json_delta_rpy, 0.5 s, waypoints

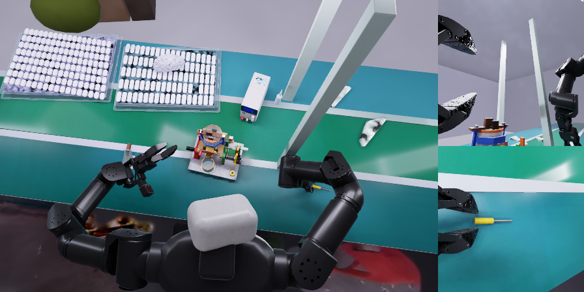R 355 -443 23, -6 -51 -86, -98 20 -5, 27. L 426 207 317, 45 -80 39, 23 -32 -92, 75. Camera 49 -5 1389, 34 2 -94, 5 -100 0

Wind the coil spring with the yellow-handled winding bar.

{"right": {"position": {"x": -2.4, "y": -7.7, "z": -10.0}, "rotation": {"roll": -0.2, "pitch": 0.2, "yaw": -0.1}, "grip": 0.00}, "left": {"position": {"x": -0.2, "y": 0.1, "z": -0.2}, "rotation": {"roll": -0.1, "pitch": 0.4, "yaw": 0.0}, "grip": 0.82}}
